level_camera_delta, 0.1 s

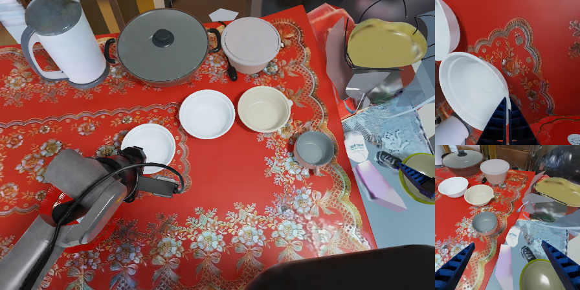R 428 649 255, -40 61 69, 86 -2 52, 101. L -194 790 268, 11 91 40, -23 42 -88, 2. Camera 884, 0 92 39, 100 0 0

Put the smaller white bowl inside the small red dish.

L475500476500496500499
